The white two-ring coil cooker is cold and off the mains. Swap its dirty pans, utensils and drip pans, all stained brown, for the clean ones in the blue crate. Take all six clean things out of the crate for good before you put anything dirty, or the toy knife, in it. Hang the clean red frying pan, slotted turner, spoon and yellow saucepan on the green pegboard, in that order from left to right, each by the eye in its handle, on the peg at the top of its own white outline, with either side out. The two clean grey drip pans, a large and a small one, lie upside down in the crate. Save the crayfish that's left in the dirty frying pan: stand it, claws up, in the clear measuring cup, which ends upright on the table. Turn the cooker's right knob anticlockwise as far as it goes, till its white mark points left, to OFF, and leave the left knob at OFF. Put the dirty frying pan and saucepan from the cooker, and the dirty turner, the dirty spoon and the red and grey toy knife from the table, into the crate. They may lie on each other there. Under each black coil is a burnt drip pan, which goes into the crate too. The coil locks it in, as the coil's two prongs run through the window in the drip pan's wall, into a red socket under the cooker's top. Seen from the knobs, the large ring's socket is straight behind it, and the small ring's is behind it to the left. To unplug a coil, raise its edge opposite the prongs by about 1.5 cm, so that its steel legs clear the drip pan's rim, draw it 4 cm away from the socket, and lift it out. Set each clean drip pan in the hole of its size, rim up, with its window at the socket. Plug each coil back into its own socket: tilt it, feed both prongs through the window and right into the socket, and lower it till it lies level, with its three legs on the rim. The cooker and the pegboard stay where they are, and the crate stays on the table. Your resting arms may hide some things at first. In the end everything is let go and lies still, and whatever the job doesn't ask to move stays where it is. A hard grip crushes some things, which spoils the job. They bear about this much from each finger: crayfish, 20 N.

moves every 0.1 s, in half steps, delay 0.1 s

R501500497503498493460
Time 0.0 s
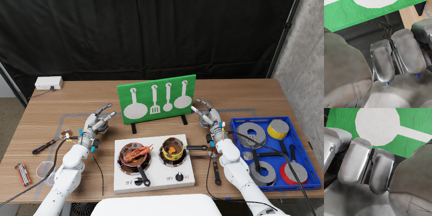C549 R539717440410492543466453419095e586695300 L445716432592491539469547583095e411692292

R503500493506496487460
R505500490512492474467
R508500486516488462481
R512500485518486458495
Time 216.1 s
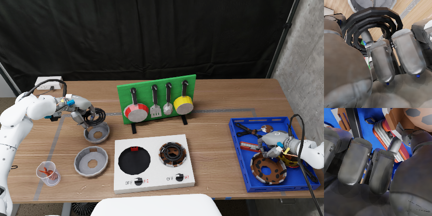C549 R614742393501600500503500400004e622663280 L422710411501599488516512598027e387664302

R497516502
R499504503
hold
hold
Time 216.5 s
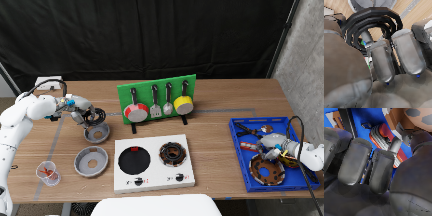C549 R614744393501600500503500400004e622664280 L422710411501599488516512598027e387664302

hold
R501498502500500500516
R501498502500500500516
R500500500500500500509
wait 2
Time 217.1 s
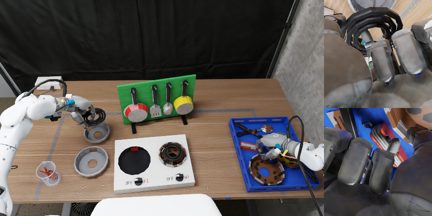C549 R614744393500600500503500400015e622664280 L422710411501599488516512598027e387664302

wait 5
R500488500
R500476500
R501452502
R498438501
R474438500502496499507
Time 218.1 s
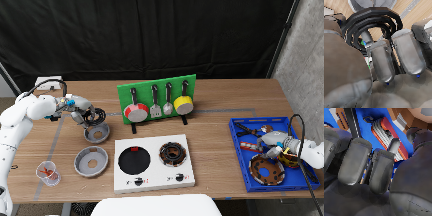C549 R613736393500600500503500400015e623662279 L422710411501599488516512598027e387664302

R450448496501492502507
R415464489498486504500
R394476486498484504500
R378482487498480504500
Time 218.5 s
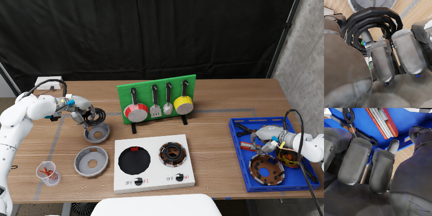C549 R598728392498600499511500401021e624660277 L422710411501599488516512598027e387664302

R373488483498480504500
R374488484499480506500
R373488485497480507500
R376494486496480505500
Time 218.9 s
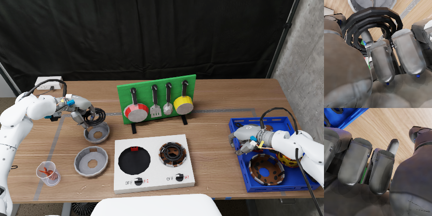C549 R573726388494600496524498403021e623662279 L422710411501599488516512598027e387664302

R374494487499478506500e486526535
R373496485499478506500e481532538
R370496489499480506500
R370496489499480506500
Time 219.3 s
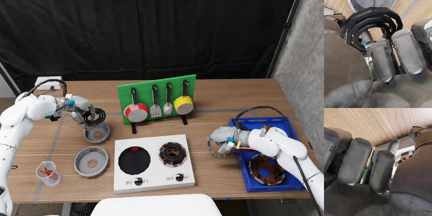C549 R549727385492599493537497407021e619667286 L422710411501599488516512598027e387664302

R370496489500480507500
R370496489500480507500
R369496488499480506500
R369496488499478506500
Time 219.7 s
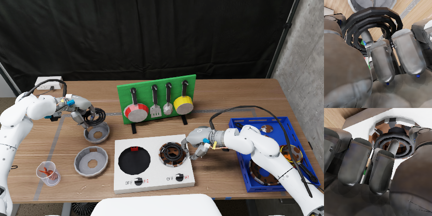C549 R524727382489599490549497413021e611676296 L422710411501599488516512598027e387664302

R368496489498478508500
R370500489497480507500
R372504488499480506500
R372506488499480506500
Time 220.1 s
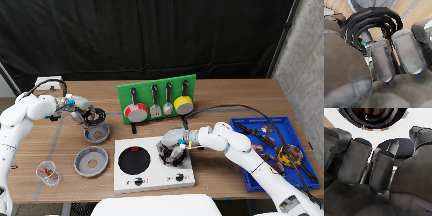C549 R498728379486598487561498421021e598683307 L422710411501599488516512598027e387664302

R374510487497480507500
R376514486497480507500
R376516486498480504500
R380516486498482504500
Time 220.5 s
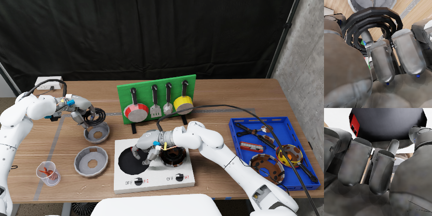C549 R474732376485597483571499430021e583687317 L422710411501599488516512598027e387664302

R384514488499482506500
R415512492498486504500e439486543
R444508497498490501500e459486533
R476504503
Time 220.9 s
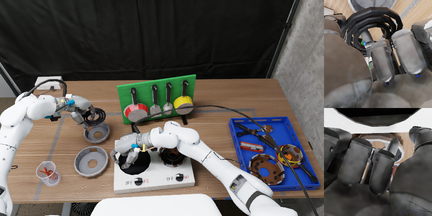C549 R456734374484597480578500437021e571687324 L422710411501599488516512598027e387664302

R492500503
hold
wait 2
R488502503
R478506502
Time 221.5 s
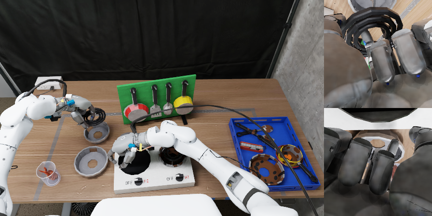C549 R454734374484597480578500438021e567686326 L422710411501599488516512598027e387664302

R453510501500502500500
R436516503
R428518498498502501500
R431522499
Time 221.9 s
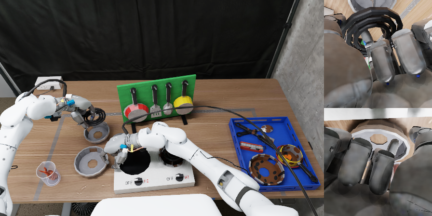C549 R443737375483597480577500436021e560686327 L422710411501599488516512598027e387664302

R448530497
R464536495500502500500
R482538495
R492534491
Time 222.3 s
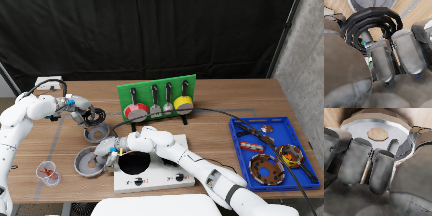C549 R435743375483597481576501435021e552685328 L422710411501599488516512598027e387664302

R497524492
R499514494
R498506497500500500477
R499502498500500500477
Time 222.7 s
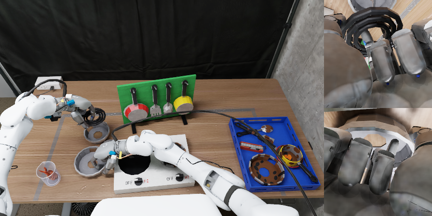C549 R435747374483597481576501435004e551685327 L422710411501599488516512598027e387664302

hold
hold
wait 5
R502490499
R502478499
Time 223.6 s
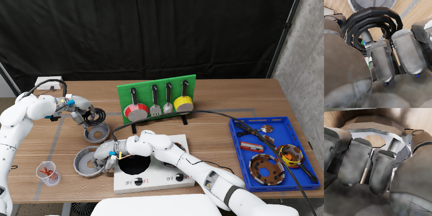C549 R435746373483597480576500436004e551686327 L422710411501599488516512598027e387664302

R501452502
R503428505
R528426506
R554436506
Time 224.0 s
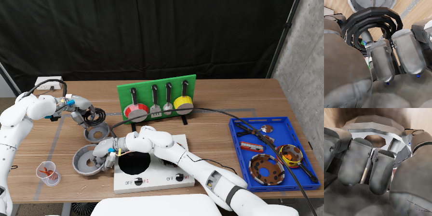C549 R437736372484597480577500436004e557686326 L422710411501599488516512598027e387664302

R592460508
R615474506
R629488506504504500498
R630492504
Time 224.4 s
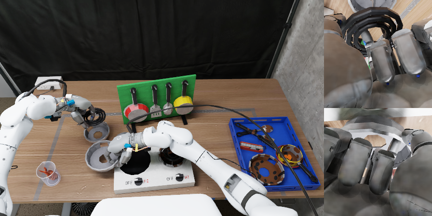C549 R458731373484597481576500435004e572687322 L422710411501599488516512598027e387664302

R622496499
R618502504
R586518505
R556532507
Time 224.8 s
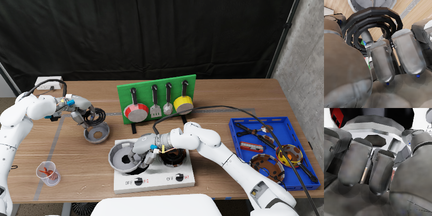C549 R480732372484597482576501435004e587686316 L422710411501599488516512598027e387664302

R526540500
R511540503
R506532501
R502522499
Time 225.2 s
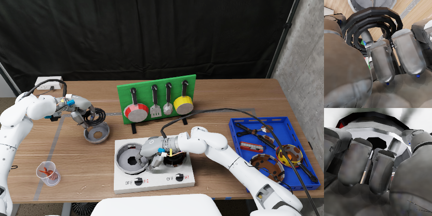C549 R484740372484597482576500435004e589686314 L422710411501599488516512598027e387664302

R496504500
R496498500
R497496499
R497496499
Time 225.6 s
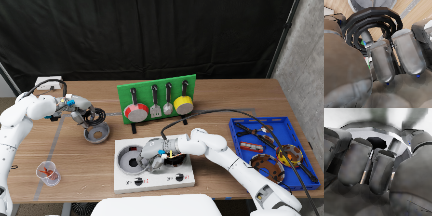C549 R484741372484597482576500435004e589686314 L422710411501599488516512598026e387664302

R497496499
R497496499
R498496501
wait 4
R500500500500502500518
R500500500500502500518
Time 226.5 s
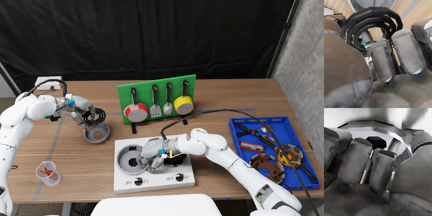C549 R483740372483597482576501435008e589686314 L422710411501599488516512598027e387664302

R502502499500500500511
R504506502
R505504504
R502502503
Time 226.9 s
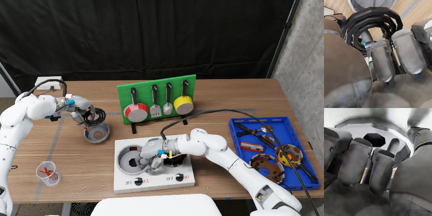C549 R483740372483597482576501435018e589686314 L422710411501599488516512598026e387664302

hold
R504490502
R504480502
R514464503
R527456502
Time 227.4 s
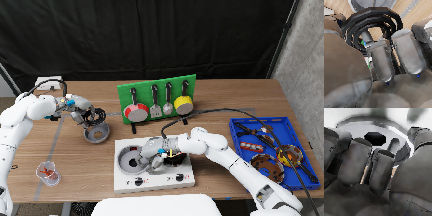C549 R484737372483597481576501435018e591685314 L422710411501599488516512598026e387664302

R549462502
R563470498
R571480496
R570484494
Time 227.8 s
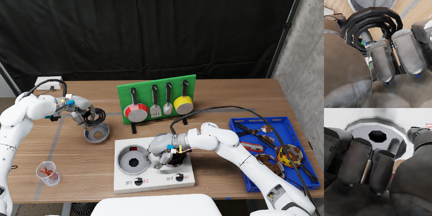C549 R495730372483597482576501435018e598682312 L422710411501599488516512598026e387664302

R553490495
R537492498
R515496498
R504498500
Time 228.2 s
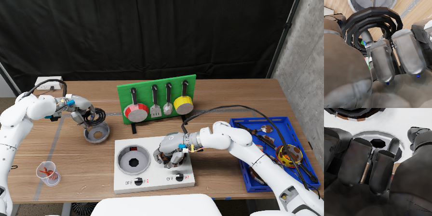C549 R503728372483597482575501434018e603679309 L422710411501599488516512598026e387664302

hold
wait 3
R513490501 L513500487
R525480506 L526502474
R552460515 L555508444
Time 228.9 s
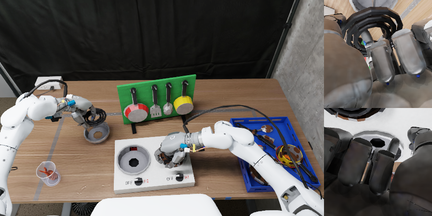C549 R505726371483597481576501435018e605676309 L425710409501599488516512598026e387665299

R569444520499502498500 L574512423
R580436530 L591516405
R581438532 L594518401
R563454524505500497500 L597518399
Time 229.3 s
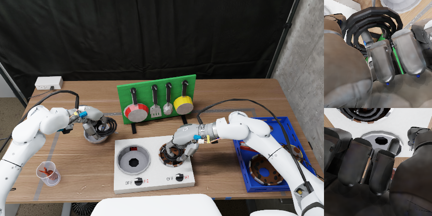C549 R519714374482596480576500435018e610670309 L441712393501599488515511598026e385669288

R545470519 L597516399
R521486508 L599514398500502500490
R509496506 L600514400
L588524411
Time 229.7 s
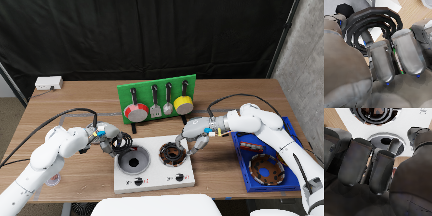C549 R524710377483597482576501435018e613665309 L459715375500599489514510598026e386673278

L579536422
L548552449
L527562469e505506478
L508560486e501502483
